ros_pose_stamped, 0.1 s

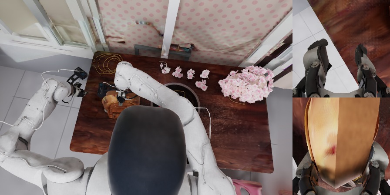R 410 142 163, -14 15 -98, 99 3 -14, 81. L 455 379 117, 35 -21 -91, -52 -86 0, 46. Camera 61 -8 1225, 33 1 -95, 7 -100 1
right_pose: {position: {x: 0.4104, y: 0.1421, z: 0.1630}, orientation: {x: -0.697, y: -0.709, z: -0.003, w: 0.104}}
right_gripper: {position: 0.0806}
left_pose: {position: {x: 0.4548, y: 0.3791, z: 0.1172}, orientation: {x: 0.942, y: -0.263, z: 0.199, w: 0.056}}
left_gripper: {position: 0.0460}

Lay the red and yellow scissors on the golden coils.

right_pose: {position: {x: 0.4110, y: 0.1386, z: 0.1605}, orientation: {x: -0.698, y: -0.709, z: 0.003, w: 0.099}}
right_gripper: {position: 0.1196}
left_gripper: {position: 0.0471}
